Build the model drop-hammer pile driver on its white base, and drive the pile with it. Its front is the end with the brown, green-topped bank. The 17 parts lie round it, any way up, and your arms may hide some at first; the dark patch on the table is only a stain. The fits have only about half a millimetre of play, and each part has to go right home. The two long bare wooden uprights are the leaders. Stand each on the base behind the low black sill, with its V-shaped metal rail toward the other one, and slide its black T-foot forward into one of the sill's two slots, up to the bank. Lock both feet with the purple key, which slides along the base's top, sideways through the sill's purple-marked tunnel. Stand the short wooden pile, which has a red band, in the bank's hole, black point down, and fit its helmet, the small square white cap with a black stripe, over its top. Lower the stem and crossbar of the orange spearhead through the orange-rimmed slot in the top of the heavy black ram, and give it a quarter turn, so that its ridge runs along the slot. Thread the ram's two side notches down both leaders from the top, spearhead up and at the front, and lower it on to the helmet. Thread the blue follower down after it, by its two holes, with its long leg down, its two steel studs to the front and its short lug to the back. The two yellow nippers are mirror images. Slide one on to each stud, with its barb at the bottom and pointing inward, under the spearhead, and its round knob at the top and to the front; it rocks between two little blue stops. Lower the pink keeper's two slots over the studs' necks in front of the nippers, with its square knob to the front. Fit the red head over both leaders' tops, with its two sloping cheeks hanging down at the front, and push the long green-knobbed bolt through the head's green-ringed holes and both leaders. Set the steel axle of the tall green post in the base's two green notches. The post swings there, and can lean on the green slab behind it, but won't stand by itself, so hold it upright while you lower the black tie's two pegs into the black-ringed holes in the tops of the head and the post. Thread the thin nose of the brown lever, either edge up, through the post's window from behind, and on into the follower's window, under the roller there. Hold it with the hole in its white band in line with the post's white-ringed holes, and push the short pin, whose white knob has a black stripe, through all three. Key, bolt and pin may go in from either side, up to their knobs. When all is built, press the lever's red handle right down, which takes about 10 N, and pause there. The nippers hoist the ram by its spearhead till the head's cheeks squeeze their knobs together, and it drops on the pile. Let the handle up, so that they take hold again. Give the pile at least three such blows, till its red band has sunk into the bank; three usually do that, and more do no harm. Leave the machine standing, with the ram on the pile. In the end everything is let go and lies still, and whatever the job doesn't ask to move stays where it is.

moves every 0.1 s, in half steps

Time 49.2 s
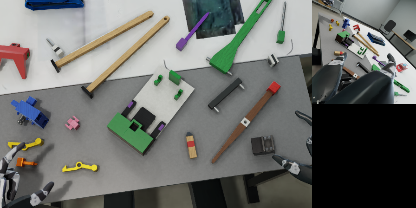C575 R567710287411516543529448580088e607731189 L442714273583507555456446572089e425731169

L530506505501508508460
L558514507498516516460
L546508506501514510463
L546508506501514510479
L558518507500518518493
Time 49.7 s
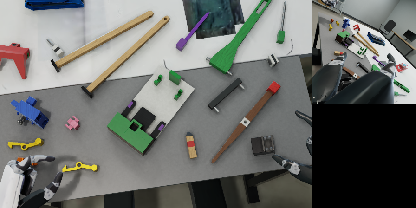C575 R567710287411516543529448580088e607731189 L451715274587513548467443575028e425732172

L568518508500520518500
L570514507502520518500
L572516505502520520500
L564514502502518518500
L556510501502516516500e485498529
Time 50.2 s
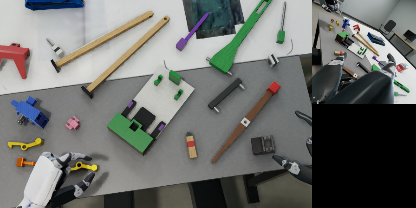C575 R567710287411516543529448580088e607731189 L469720275590529532491438578028e425734180

L546510500503514514500e479496526
L538512500503512514500
L528510503503510512500
L524508502501508508500
L518508502501506508500
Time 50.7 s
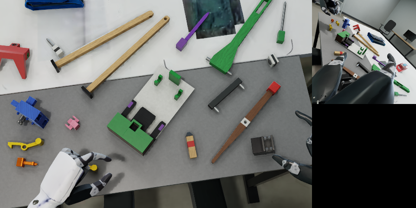C575 R567710287411516543529448580088e607731189 L477722275590536525504436577028e423734184

L516508500501504508500e481492512
L514508499501504508500e477490512
L512508499499506508500
L512508501499504508500
L508506503501502506500
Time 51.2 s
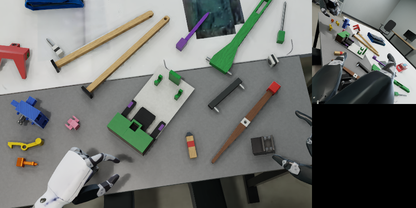C575 R567710287411516543529448580088e607731189 L481723274589539522510436576028e421733187

L504506502
L500504502e487494505
L500504502e487494505
L498506502
L498506502
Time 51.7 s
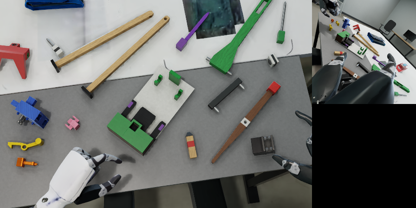C575 R567710287411516543529448580088e607731189 L482723274589540521511435576028e420732187

L498504502
hold
hold
hold
L518512500501506508500
L536522497502512516500
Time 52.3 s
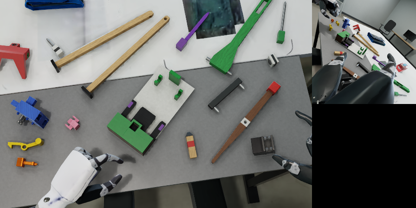C575 R567710287411516543529448580088e607731189 L483725274587544520515435575028e420732189

L555528497504516524500
L564530498507518529500
L546514498504514516500e494498540
L546512498506514517500e492496543
L550524499510516527500
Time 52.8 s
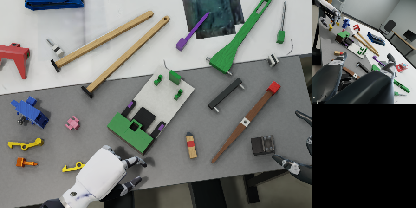C575 R567710287411516543529448580088e607731189 L494733274577562513538439569028e420733198

L558526497511518529500
L558522499511518529500
L554520501513518531500
L552516505515516532500
L548514506517514530500
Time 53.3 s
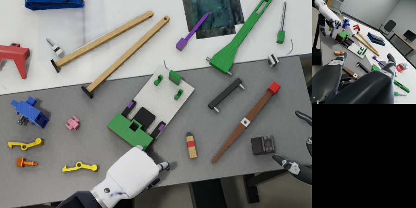C575 R567710287411516543529448580088e607731189 L506741274557582512564448557028e425734209

L543510508517514528500e519496558
L539508508519514530500e517494558
L535508511521512532500
L538506506519512530500
L540504502519514528500
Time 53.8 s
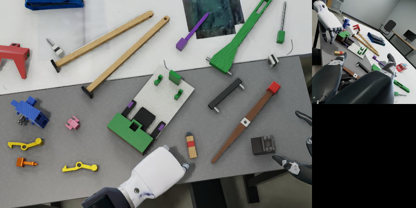C575 R567710287411516543529448580088e607731189 L513746276533592522581461543028e430734221

L538504498521516528500
L534504497521516528500
L530502497521514528500
L530500499523514528500e524486548
L528494501523512528500e521484552
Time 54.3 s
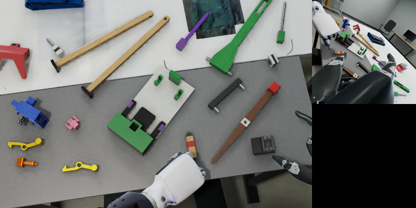C575 R567710287411516543529448580088e607731189 L518748276510592538593478528028e437733229

L526490504525510529500
L526484506528510525500
L526484504528510525500
L521482508530508523500e526482545
L521480510530508523500e524478546
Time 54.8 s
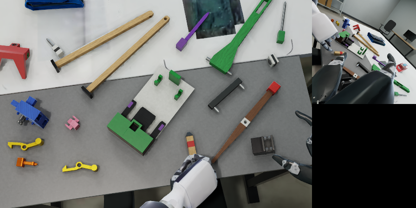C575 R567710287411516543529448580088e607731189 L522745279493580559598494520028e443730238

L517486516526506521500
L514494517523504514500
L509502511513504509500
L504512504e498488516
L501512506e495488516
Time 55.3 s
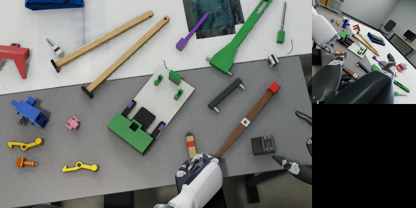C575 R567710287411516543529448580088e607731189 L524744282488571569599500517028e445728243

L499512508
L495514510
L495516508
L495514506500498500500
L498508502
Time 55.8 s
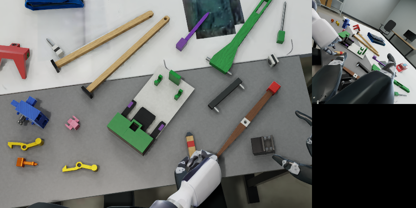C575 R567710287411516543529448580088e607731189 L524747284488570570599500517028e444727244

hold
hold
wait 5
L500506504
L499510508
L497508506
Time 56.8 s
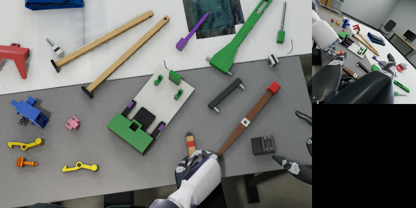C575 R567710287411516543529448580088e607731189 L524748285488571570599499517028e444727243

L497508506
L497510508
L495508508
L495508508
L497510508
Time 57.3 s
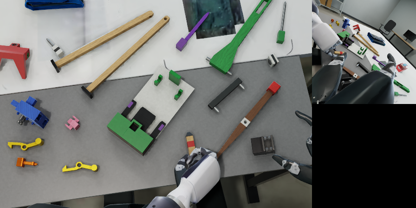C575 R567710287411516543529448580088e607731189 L524750286489571570599499517028e444727243

L497508506
L495510506
L497512506498500502500
L496510504
L500510502
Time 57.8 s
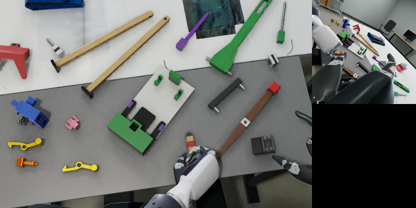C575 R567710287411516543529448580088e607731189 L523752287488571570598500517028e444727243

L504512500
L502512500
L500500500500500500500
L500500500
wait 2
L498498498
L494496495498502502500
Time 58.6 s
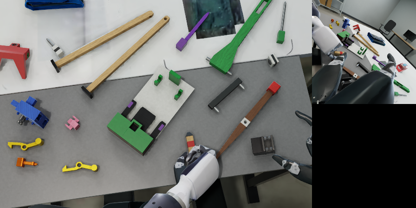C575 R567710287411516543529448580088e607731189 L524752287488571570599500517028e444728243

L494496497
L498496500
L498498502500500500474
L498498502500500500474
L498498500500500500490
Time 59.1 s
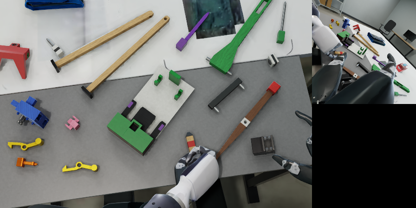C575 R567710287411516543529448580088e607731189 L524752287488571569599500517014e443727243

L498498500500500502490
L500498500500500500490
hold
hold
L500478502
L500456504
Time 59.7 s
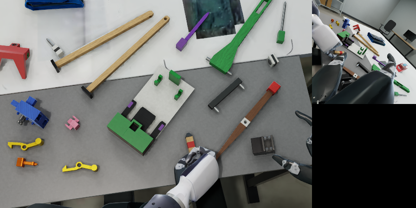C575 R567710287411516543529448580088e607731189 L523751286488572569599501517014e443727244

L495444516491494493490
L490446523479490486490
L485458531476488482490
L481474534476486482490
L481482532476486480490
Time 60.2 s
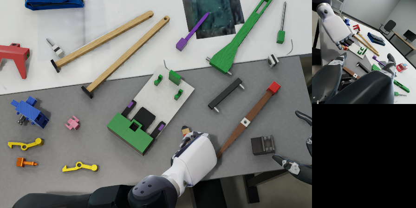C575 R567710287411516543529448580088e607731189 L521742290493586551597493525014e442723249

L481480532476484478490
L483476531476484478490
L485472529476484478490
L485468529476486476490
L485466529476486474490
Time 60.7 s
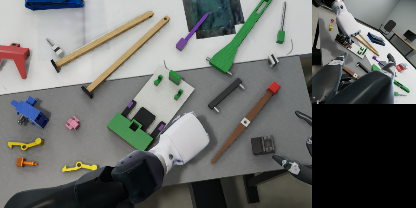C575 R567710287411516543529448580088e607731189 L518737295507596529591482538014e439720250

L485460531478484474490
L485456529478484474490
L486454525476486474490
L483452527476486474490
L477460526476486478490
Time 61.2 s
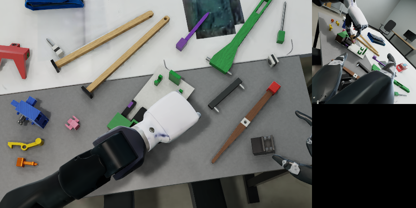C575 R567710287411516543529448580088e607731189 L516726299528596509581471552014e437718252

L470468523474486479490
L458486518469486485490
L450498517467484489490
L445506513467484491490
L443508511467486491490
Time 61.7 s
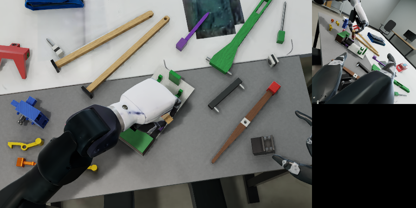C575 R567710287411516543529448580088e607731189 L508723301539591488573477565014e434716252

L441506507467486489490e458482494
L439502506465486489490e454478494
L437496506467486489490
L443490509471486487490
L463494507483490490490
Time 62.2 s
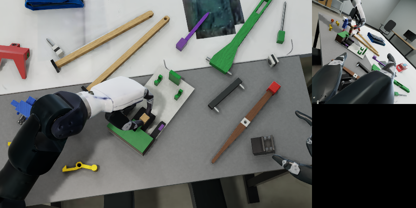C575 R567710287411516543529448580088e607731189 L494722302551579467564490576014e424712251

L470500503485492491490e469482493
L472500499483494488490e465480493
L463506505484492495490
L477502506490494497490
L490508503
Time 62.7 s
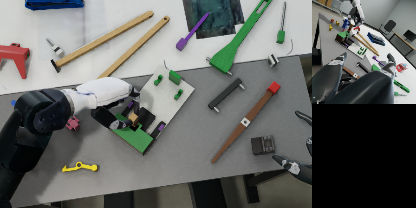C575 R567710287411516543529448580088e607731189 L489722302558571460561495579014e419710249

L496514500
L498516500e488494495
L498520498e486492497
L494522497
L496514500
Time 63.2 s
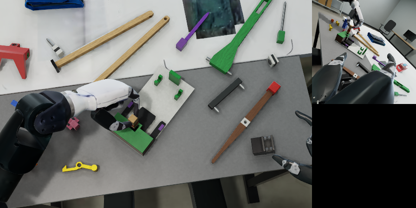C575 R567710287411516543529448580088e607731189 L489725301558571460561495579014e418709248

L498508500
L498506500
L498504502
L498504502
L498504500
hold
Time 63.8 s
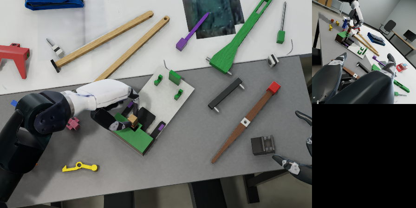C575 R567710287411516543529448580088e607731189 L489725302558571460560495580014e418709248

hold
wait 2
L502502498498500498490
L504506496
L502508498
L500512498
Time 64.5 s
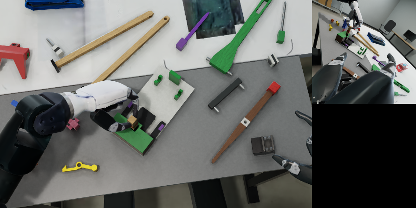C575 R567710287411516543529448580088e607731189 L488727301559570460560495580014e418710247

L500512500
L500512500
L502512500
L502512500
L502512500
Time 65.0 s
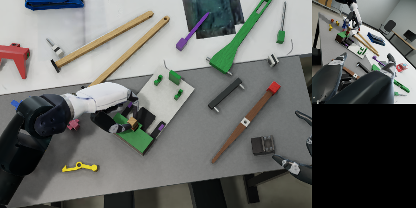C575 R567710287411516543529448580088e607731189 L488729301559570459560495580014e418711247

L502512500
L500514500
L500516502
L498518502
L498520500
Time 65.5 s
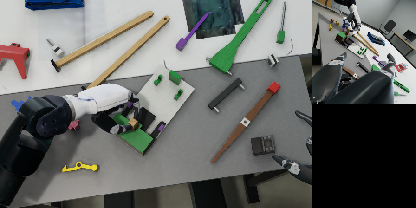C575 R567710287411516543529448580088e607731189 L489731301559569459561495579014e418712246

L498516500
L498512502
L500508502
L498506502
L498506502
L498506502
L498506502
L498506502
L500500500500500500490
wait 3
L500500500500500500524
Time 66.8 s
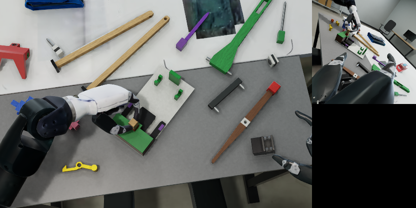C575 R567710287411516543529448580088e607731189 L489732301560569459561494579014e418712246

L500500502500500500524
L500500502500500500516
L502498498500500500505
hold
hold
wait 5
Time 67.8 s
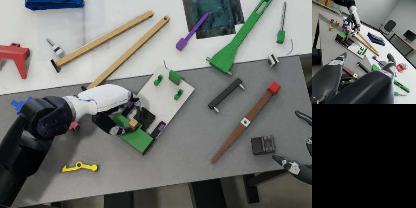C575 R567710287411516543529448580088e608731190 L489733301560569460560495580029e418712245

R483514514499494492460 L491474507502500496500
R467528529496488484460 L483448512505498494500
R456532542496484476474 L485452505507494485500
R457530550499484472491 L488466497510490479500
R466520541500486478500 L493488487506492480500
